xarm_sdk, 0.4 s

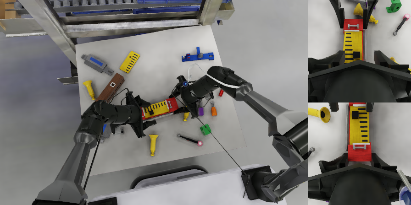R 341 -38 22, -6 55 -84, 99 10 0, 50. L 314 67 56, 5 -66 -75, -99 -11 3, 58. Camera 161 84 750, 27 -6 -96, -19 -98 1
right.set_servo_cartesian([341.1, -37.6, 21.9, -179.7, -33.3, 95.8])
right.set_gripper_position(500)
left.set_servo_cartesian([314.5, 66.6, 56.2, 177.8, -41.6, -82.3])
left.set_gripper_position(584)

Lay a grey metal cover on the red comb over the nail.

right.set_servo_cartesian([341.0, -37.6, 21.9, -179.7, -33.3, 95.9])
right.set_gripper_position(75)
left.set_servo_cartesian([338.4, 93.6, 106.2, 190.7, -34.1, -95.0])
left.set_gripper_position(591)
